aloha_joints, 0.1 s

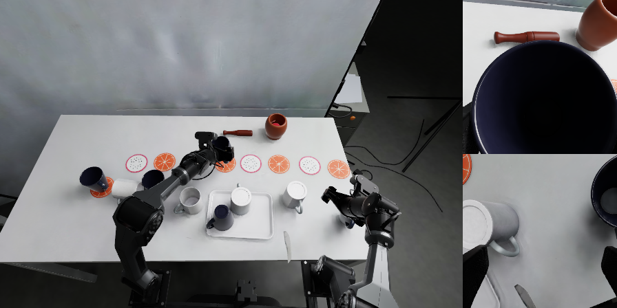R joints -21 56 -41 14 60 3, 197 -346 175, 41 3 -91, -54 -80 -27, 98. L joints -25 107 -75 8 12 -30, 459 41 146, 69 -44 -57, -30 -90 31, 83. Camera -94 26 952, 55 -2 -84, -4 -100 0
[-0.440, 1.863, -1.303, 0.139, 0.204, -0.529, 0.83, -0.368, 0.976, -0.717, 0.248, 1.053, 0.057, 0.99]

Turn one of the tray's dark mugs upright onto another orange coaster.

[-0.455, 1.956, -1.489, 0.177, 0.409, -0.331, 0.42, -0.478, 0.943, -0.658, 0.112, 0.945, -0.046, 1.00]
